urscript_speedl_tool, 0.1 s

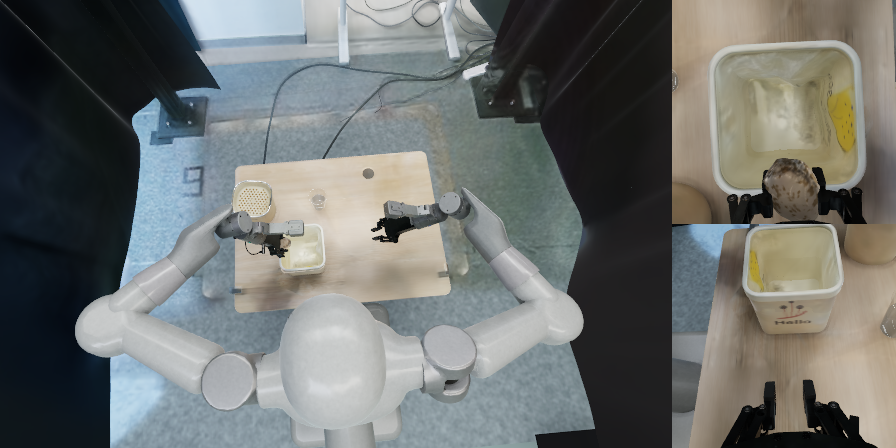R 118 1047 298, -77 62 -12, -12 4 99, 22. L -182 1087 274, 38 92 3, 10 -1 -100, 31. Camera 1292, -1 95 30, 100 1 0

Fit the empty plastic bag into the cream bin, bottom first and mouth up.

speedl(in_tool([-0.002, -0.002, -0.012, 0.01, 0.07, -0.07]), a=5) # right
rq_move(172) # right
speedl(in_tool([0.010, 0.000, 0.007, 0.00, 0.00, 0.00]), a=5) # left
rq_move(255) # left
